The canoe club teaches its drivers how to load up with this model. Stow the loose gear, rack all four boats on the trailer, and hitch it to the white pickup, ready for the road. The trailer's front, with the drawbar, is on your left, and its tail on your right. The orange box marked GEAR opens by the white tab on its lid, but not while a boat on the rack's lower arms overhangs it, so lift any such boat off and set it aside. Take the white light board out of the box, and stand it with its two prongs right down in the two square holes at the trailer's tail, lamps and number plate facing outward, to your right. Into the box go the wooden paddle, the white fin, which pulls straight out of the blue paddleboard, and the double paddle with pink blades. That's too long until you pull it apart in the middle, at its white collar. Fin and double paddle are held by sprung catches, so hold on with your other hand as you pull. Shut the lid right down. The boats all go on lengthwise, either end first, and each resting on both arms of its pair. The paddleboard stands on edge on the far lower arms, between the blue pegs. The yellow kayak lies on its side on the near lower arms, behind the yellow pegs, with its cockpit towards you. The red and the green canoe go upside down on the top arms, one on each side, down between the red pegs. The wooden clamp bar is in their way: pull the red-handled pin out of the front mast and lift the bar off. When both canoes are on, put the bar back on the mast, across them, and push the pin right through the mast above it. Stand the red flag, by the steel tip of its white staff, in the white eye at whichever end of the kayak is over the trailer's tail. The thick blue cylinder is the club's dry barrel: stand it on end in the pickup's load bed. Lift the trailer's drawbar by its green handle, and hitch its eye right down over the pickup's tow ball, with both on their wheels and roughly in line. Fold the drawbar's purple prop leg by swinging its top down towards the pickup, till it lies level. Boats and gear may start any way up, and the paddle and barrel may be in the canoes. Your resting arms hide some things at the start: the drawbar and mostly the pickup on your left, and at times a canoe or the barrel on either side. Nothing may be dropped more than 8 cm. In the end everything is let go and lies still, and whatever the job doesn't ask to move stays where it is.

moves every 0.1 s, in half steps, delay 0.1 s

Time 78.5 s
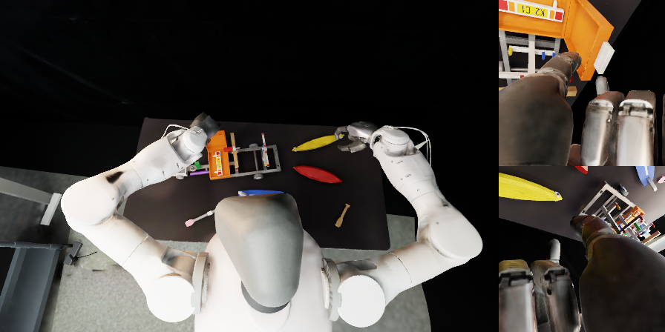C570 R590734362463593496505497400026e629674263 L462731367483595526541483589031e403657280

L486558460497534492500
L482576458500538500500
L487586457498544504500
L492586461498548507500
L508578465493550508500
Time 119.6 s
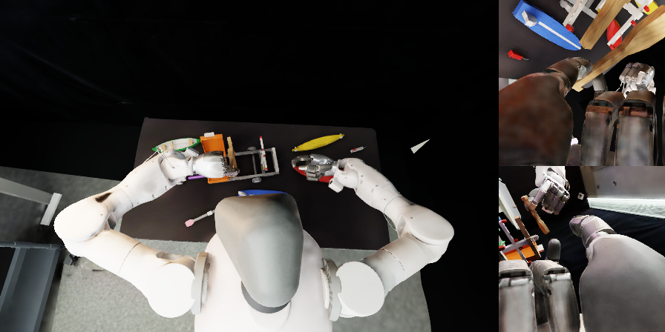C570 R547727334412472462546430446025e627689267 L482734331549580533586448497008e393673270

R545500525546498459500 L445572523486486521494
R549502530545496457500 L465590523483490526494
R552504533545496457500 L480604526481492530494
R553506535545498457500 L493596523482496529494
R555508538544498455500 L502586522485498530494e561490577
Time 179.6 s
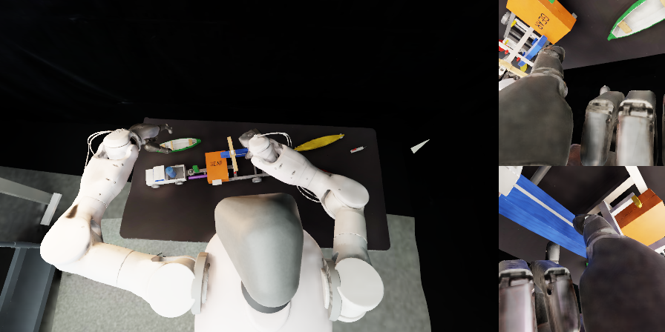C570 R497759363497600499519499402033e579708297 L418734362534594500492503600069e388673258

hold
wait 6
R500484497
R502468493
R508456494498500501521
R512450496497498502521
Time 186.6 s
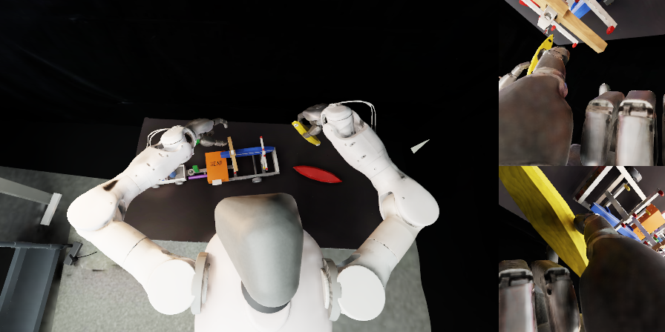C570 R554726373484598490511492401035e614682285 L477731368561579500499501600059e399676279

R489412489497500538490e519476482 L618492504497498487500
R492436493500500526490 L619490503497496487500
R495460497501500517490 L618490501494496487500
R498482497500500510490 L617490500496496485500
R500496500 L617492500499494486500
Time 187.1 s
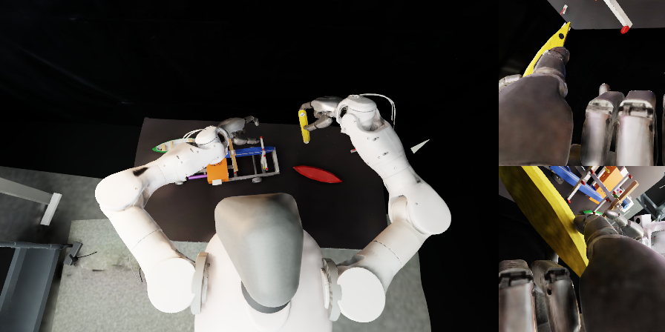C570 R551709371459590488513493401035e617679281 L509728369571570500495505600059e412679293

L618492501499492486500
L618490501499492486500
L608492499500492484500
L596492499502492486500
L567496498500494490500e556494520
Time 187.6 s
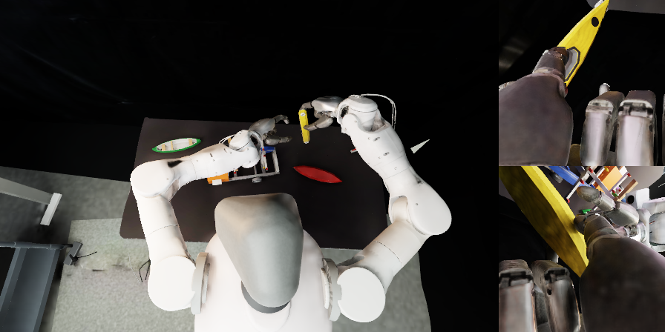C570 R551709371458590488513493401035e618679281 L539726370580559506488506599059e430685303

L544496498501498494500e540484515
L521494501
L506498498
hold
hold
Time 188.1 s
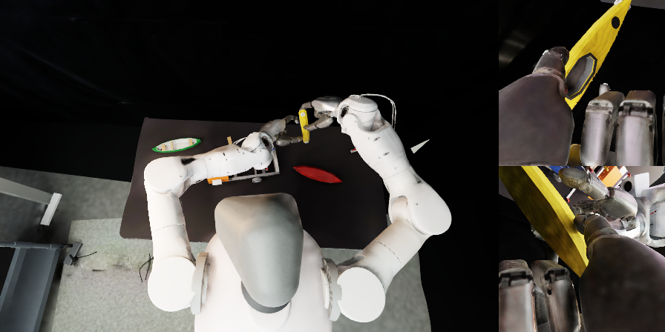C570 R551708371458590488513493401035e618679281 L547725369582556508487506599059e438684306

L510502503
L518506504
L525510503497500500500
L529510505
L527510502e532488508
L521508501498502501500e528484506
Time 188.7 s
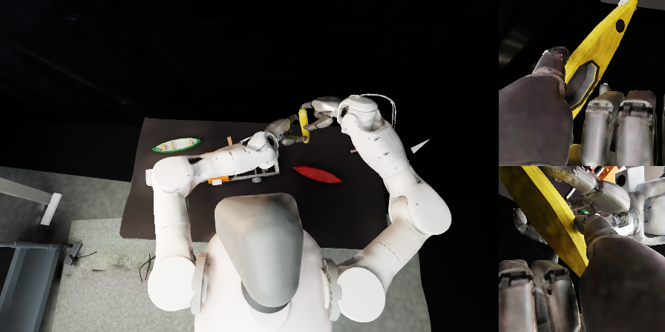C570 R551708371458590488513493401035e618679281 L552728371582556507486507599059e443685307

L512502503500500503469
L504500499498500501469
L500500500500500500489
L500500500500500500489
L500500500500500500489
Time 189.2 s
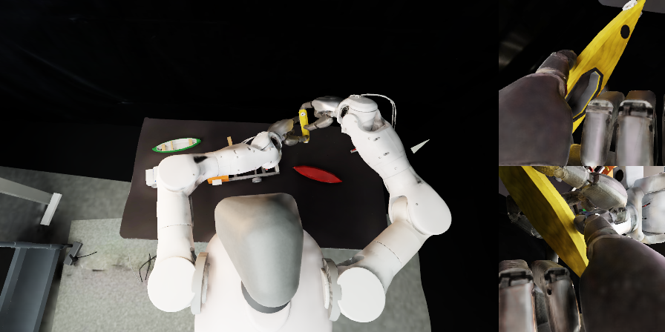C570 R551708371458590488513493401035e618679281 L555728371582557507486508599042e446683307

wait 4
R500500500499500498523
R500500500499500498523
R500500500500500500512
hold
hold
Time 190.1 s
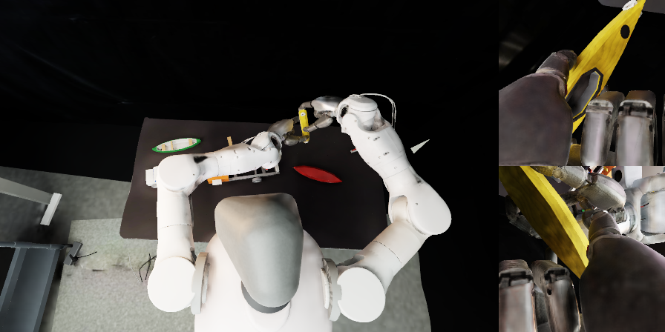C570 R551708371458590488513493401052e617679281 L555728371582557507487508599042e446683307

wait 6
R510488500
R519478498
R528466496 L490498485495502497490
R533458494 L482498468488504491490
R532478495 L466496440478508485490
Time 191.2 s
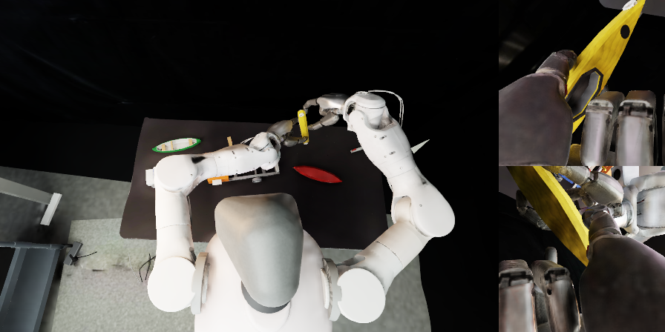C570 R556703370458590488513493401052e619677280 L553728368583556504488511599042e443684306

R526502495 L453494417468510479490e419496477
R537528492 L440496407464510477490e408498468
R547546489502502499500e524504469 L436494400463510476490
R560564486502506499500e529508459 L432496401462508474490
R570574483502506499500 L429496400462506474490
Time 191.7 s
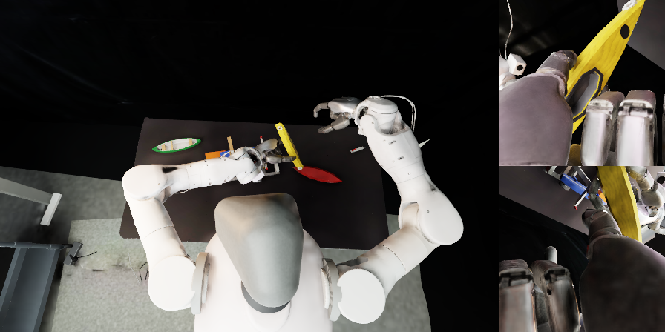C570 R566708368459590489512494401052e623677274 L539727344592535481502542591042e421685298

R574580480502504496500 L426502403461502472490
R574580480503504495500 L423506405459500471490
R565570482503506495500 L417514417455494469490
R556562484503504495500 L413522426451488467490
R540542489 L422530447450480468490
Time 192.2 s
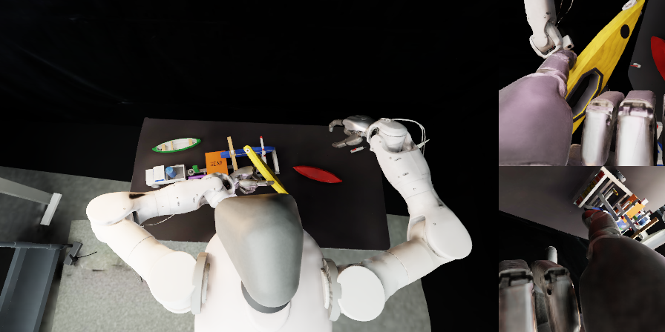C570 R585728363462592494507497400052e629682264 L518729319597498475519572567042e399690278

R525528493500502497500 L431534468451474473490
R510512497 L445540488450470476490
R503502498 L454546503448466480490
L464550516449464484490
L471554528452462487490
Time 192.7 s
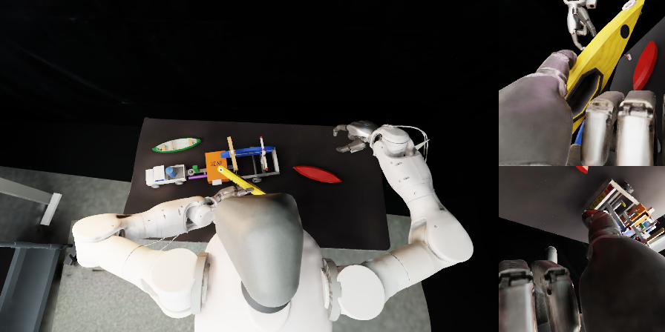C570 R590734362463593495506497400052e630683262 L502740314595471511524591533042e392692264

L479558534455456495490
L484560541456454499490
L491550537467458503490
L496540537476462509490
L502530534486468514490
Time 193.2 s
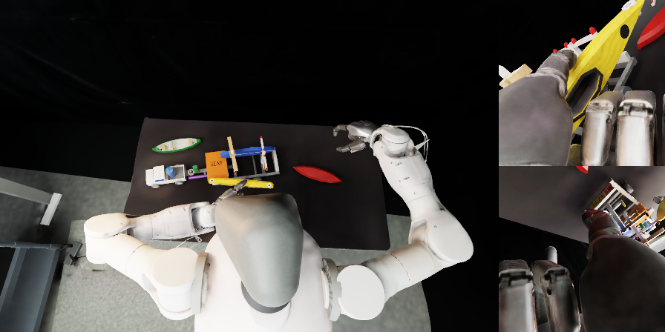C570 R590733362463593495506497400052e630683262 L497755324579482558518598506042e395699266

L503524533491474517490
L504516528494480515490
L505510522496484511490e521538501
L503506510497490505490e511528494
hold
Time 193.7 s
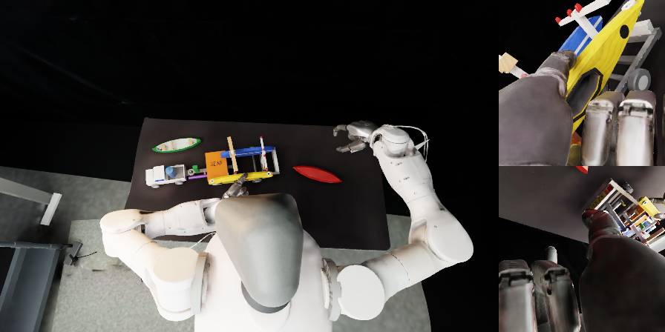C570 R590733362463593495506497400052e630683262 L497760331567496574505600501042e401707270

hold
hold
hold
L510500510
L520500520
L527500525501502502490
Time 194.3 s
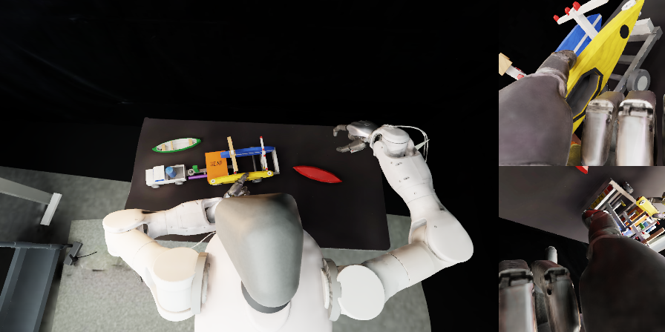C570 R590733362463593495506497400052e630683262 L499760333566497575505600500042e403709271

L531500526
L529500531e526528507
L526500533498500501490e525528506
L517502535
L511500540
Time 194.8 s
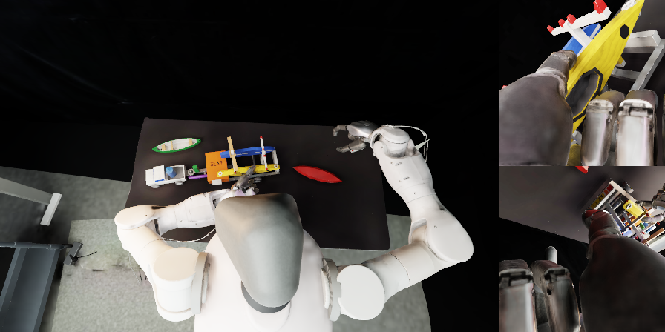C570 R590733362463593495506497400052e630683262 L506761341567498575503600500042e409714275

L506500536
L505498532
L504506518
L502514503
L502520499
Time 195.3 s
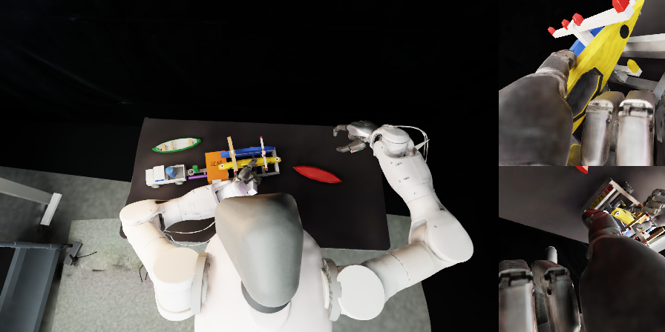C570 R590733362463593495506497400052e630683262 L507762349567498575503600500042e412714278

L500522500e504516489
L500520500e504516489
L502518499
L502508499500502500531
L500502500500502500531
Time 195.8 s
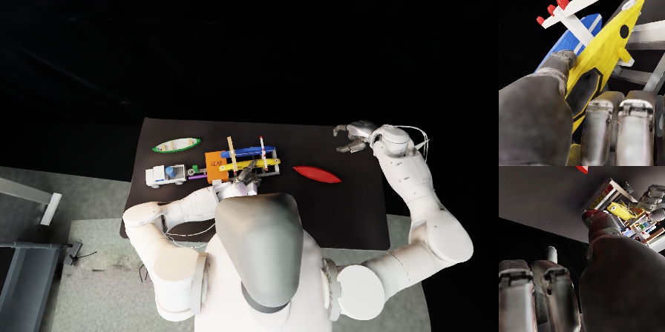C570 R590733362463593495506497400052e630683262 L507767349567498574503600500046e414717277

L498500501500500500516
hold
hold
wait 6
L496496488494500505500
L491492476487498510500
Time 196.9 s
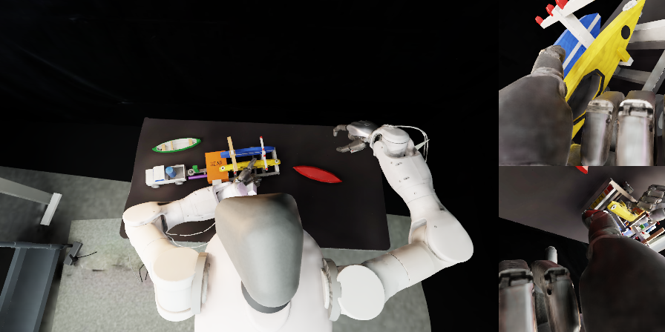C570 R590733362463593495506497400052e630683262 L507767348567499574502600499067e413717277

L492486468491498507500
L498482461494500505500
L502476463501504502460
L504470466507508499460
L507458474518518501487
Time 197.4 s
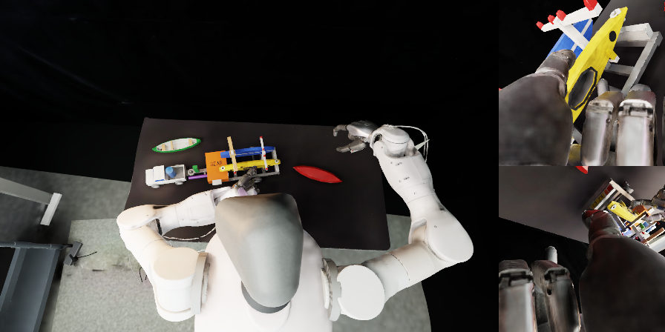C570 R590733362463593495506497400052e630683262 L506761339568506573498600494035e409714275

L512448483528528501500
L515436480537536502500
L517426476544540504500
L516430475546540507500
L515436473549540510500
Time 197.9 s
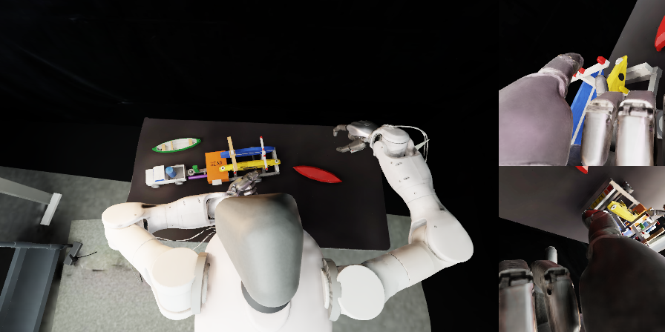C570 R590733362463593495506497400052e630683262 L510745332587488547499596528026e403704275

L513442472548540513500
L512446473547540514500
L510454477546538517500
L507460479549536520500
L502466483549536523500
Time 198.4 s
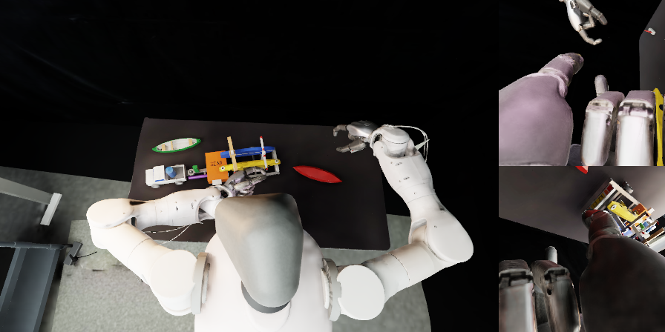C570 R590733362463593495506497400052e630683262 L514730325599489504505574567026e398692275

L497472487547534524500
L493480491548532526500
L488486494548532526500
L484494500548530526500
L481500505549530527500
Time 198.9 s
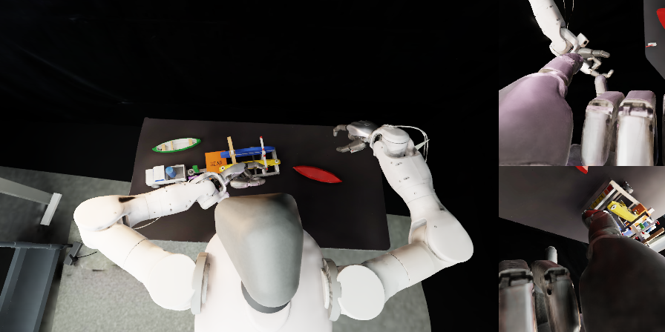C570 R590733362463593495506497400052e630683262 L513724322595518474518539590026e396683275

L476504511548530529500
L473506514548530529500
L469508519548530531500
L467510523546530533500
L465512527544530534500
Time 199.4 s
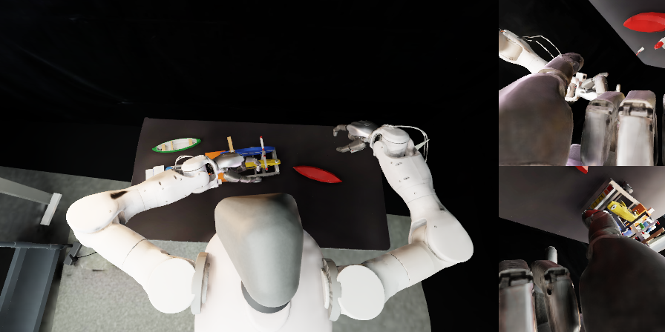C570 R590733362463593495506497400052e630683262 L505726326574558466539504592026e396677275

L462514530544530534500
L462512535543530535500
L460512539541530536500
L459510542541532536500
L459510548541532536500
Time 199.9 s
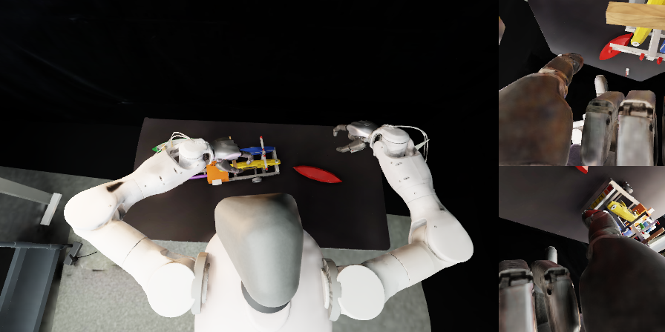C570 R590733362463593495506497400052e630683262 L495730335540589480566486574026e399671279

L461508551541532536500
L462506552541532536500
L466506557540536535500
L468504563540538535500
L477502561536536530500
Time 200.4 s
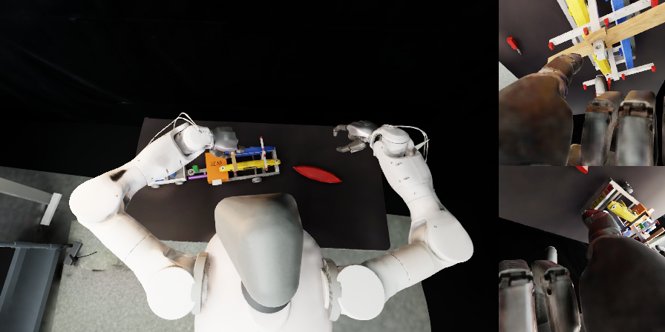C570 R590733362463593495506497400052e630683262 L484732350505599512590490542026e404665284

L483502559531534526500
L489502541520524520500
L494500525514516512500e527468515
L497500512507508505500e518470506
L501496504
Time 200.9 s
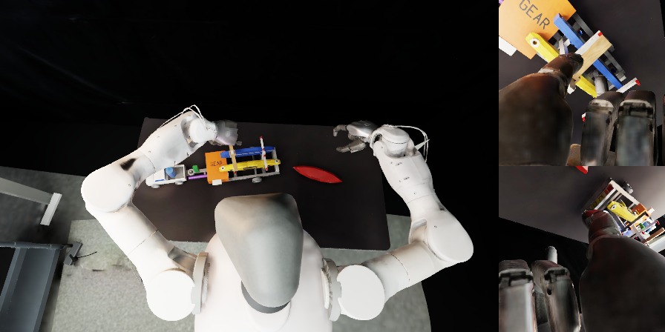C570 R590733362463593495506497400052e630683262 L480733361493594533598501519026e411660290

hold
hold
L503512495500498500500
L504524489500494500500
L504530486501492502500
L507532487501492502500e511486504
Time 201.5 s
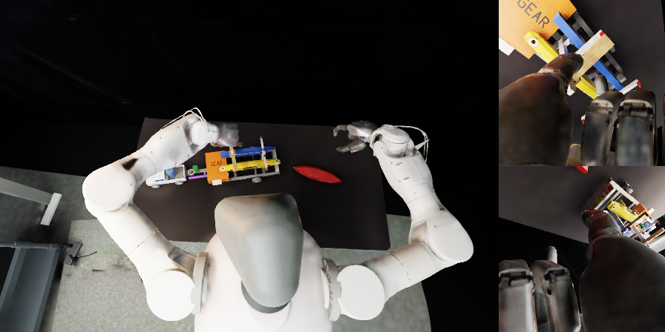C570 R590733362463593495506497400052e630683262 L481736360492594533598501522026e412659290

L506530488498492501500e515484506
L507522489500494500500
L502514493
L499504498
L500500500500500500472
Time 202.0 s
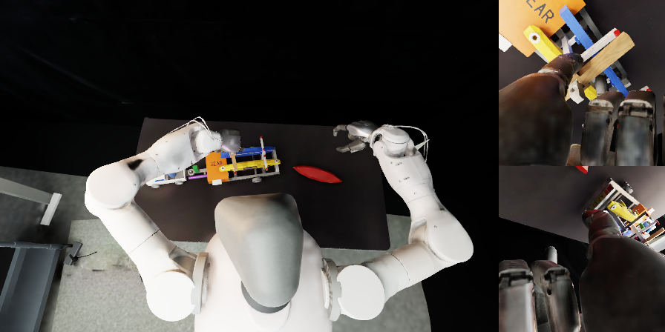C570 R590733362463593495506497400052e630683262 L482742357490594533596501527026e413658291

L500500500500500500472
L500500500500500500491
L500500500500500500491
L500500500500500500491
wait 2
L500490500
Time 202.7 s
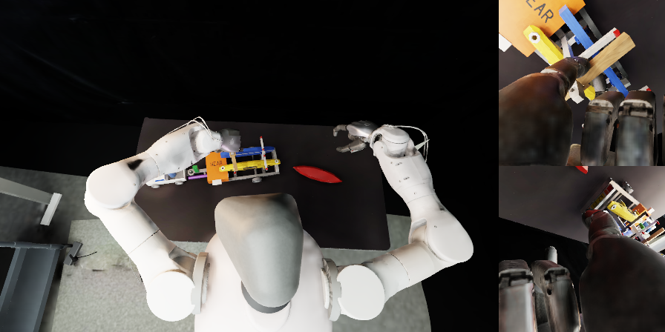C570 R590733362463593495506497400052e630683262 L482742357490594533596501527011e413658291

L500478500
L501466502
L502462503e505470493
L501466502e508470494
L501472502
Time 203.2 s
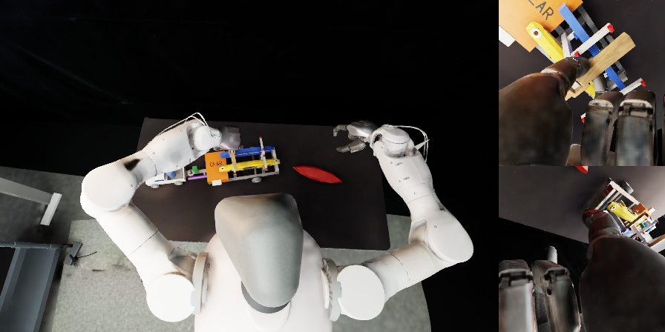C570 R590733362463593495506497400052e630683262 L482735357490594532596501527011e413654289

L501484502
L500496500
hold
hold
L513494494502504506491
L530490489505508509491
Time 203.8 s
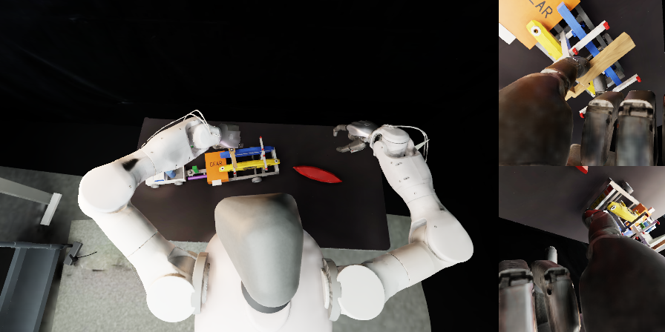C570 R590733362463593495506497400052e630683262 L483732357489594533596502527011e414652289

L545498477505512509491
L552508466503514510491
L553528454499514506491
L552548444498514501491e533494520
L552564434497512500491e533502522
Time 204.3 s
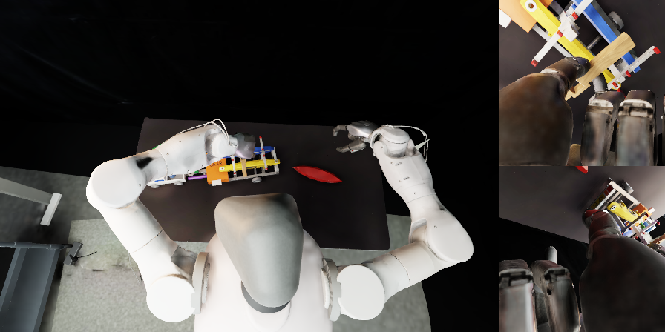C570 R590733362463593495506497400053e630683262 L495736348486592536598508515011e420650293

L554570430496512498491
L552574431498508497491
L551574432500506497491
L556576435502504496491
L561576439503500495491
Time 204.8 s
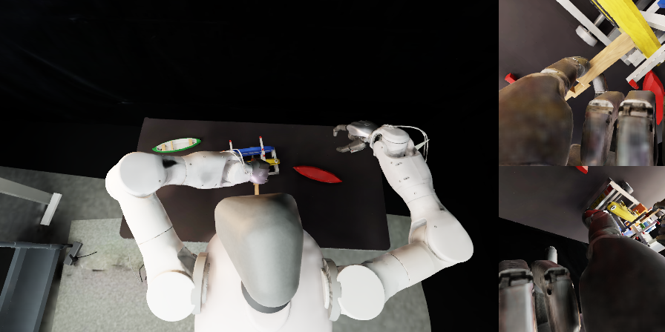C570 R590733362463593495506497400053e630683262 L509755329492593536600506508011e430656300

L563578448501496494491
L565582456497492492491
L556574468495490494491e563560522
L545568477493490498491e558552515
L527556489496494498491
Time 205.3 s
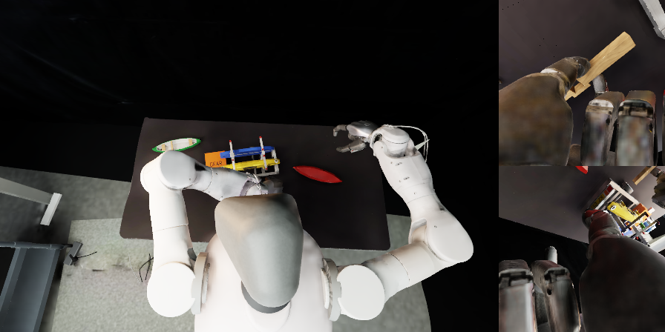C570 R590733362463593495506497400053e630683262 L525776318494594534599501514011e444672307

L511548494
L503536498
L503528498
L502514499500500500517
L502504499500500500517
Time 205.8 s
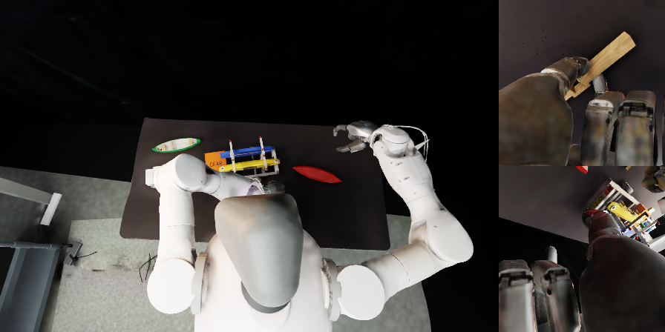C570 R590733362463593495506497400053e630683262 L528787317494594533599501516012e449680308

L500500500500500500511
hold
hold
hold
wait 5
R496514495503502500520 L501484507
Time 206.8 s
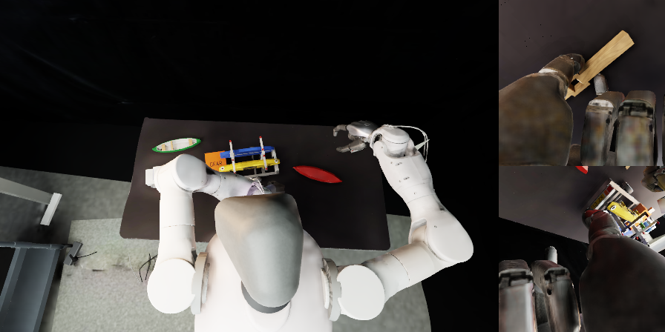C570 R590733362463593495506497400053e630683261 L528787317494594533599501516023e449680308

R494526489503504500520 L500470516
R493548478503506500509 L491456517500496497500
R489564470507508499500 L485444517499494496500
R488582461509512498500 L463440508498484494500
R487592457509516498500 L443440499498474491500
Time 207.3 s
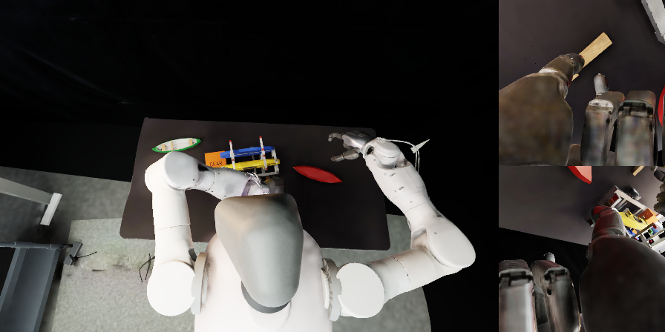C570 R587745357464593502500502400071e632685257 L525776320495595532598498520023e442673306

R486594453508518497500 L426432510497468490500
R484592451508518497500 L415424518496464488500
R484580454507516499500 L411424526496466488500
R488568459506516501500 L412426534494466489500
R492548471506512501500 L411430539494466489500
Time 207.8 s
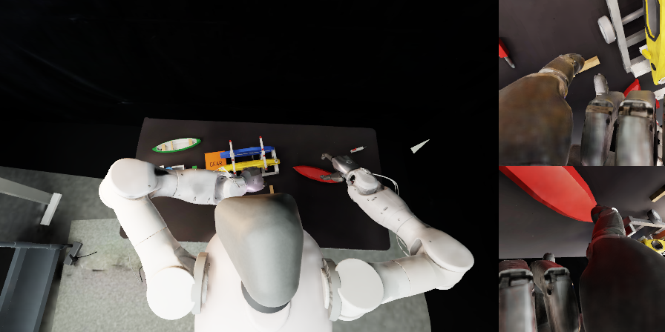C570 R583769345467593515484510402071e633689250 L504756324496596527587491549023e418663295

R494530479503506500500 L408434542494468489500
R495512491 L401446542493466491500
L397456543491464492500
L393468546489464493500
L392478544487464493500
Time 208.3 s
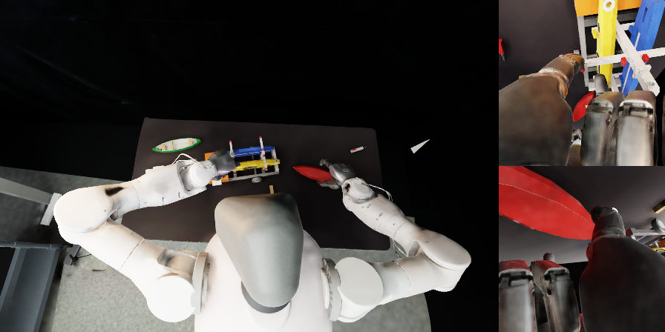C570 R582774341467593518480511403071e633691250 L478742336497598518566489575023e398660274

L391484543484462490500
L391488543483460488500
L391490543482460484500
L391490543481460479500
L391490545483458475500
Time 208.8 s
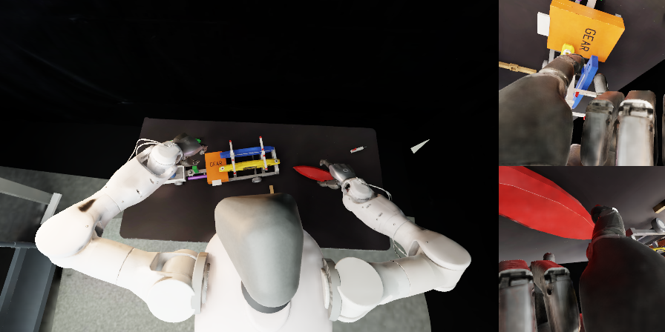C570 R582774341467593518480511403071e633691250 L447738348505600502533497594023e390664262

L393490546486456473500
L404490543491460472500
L414490540493466472500
L440494527497476480500
L462496517499484488500
